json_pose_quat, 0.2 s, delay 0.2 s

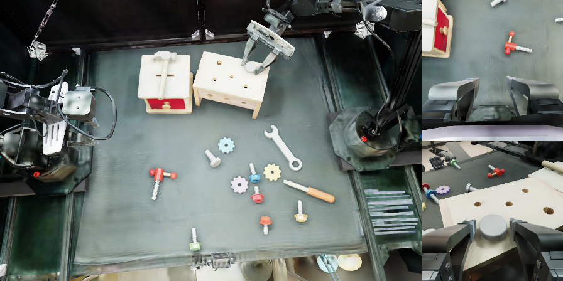R 213 -131 141, -68 66 -33, 69 72 1, 40. L 1 278 231, -1 -42 -91, -100 0 1, 36. Camera -244 20 825, 33 -2 -94, -8 -100 0
{"right": {"position": [0.213, -0.131, 0.141], "rotation": [0.535, -0.302, -0.758, -0.220], "gripper": 0.040}, "left": {"position": [0.001, 0.278, 0.231], "rotation": [0.154, 0.691, -0.690, 0.150], "gripper": 0.036}}

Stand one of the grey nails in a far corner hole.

{"right": {"position": [0.218, -0.133, 0.158], "rotation": [0.507, -0.317, -0.776, -0.202], "gripper": 0.041}, "left": {"position": [0.001, 0.278, 0.232], "rotation": [0.154, 0.691, -0.690, 0.151]}}
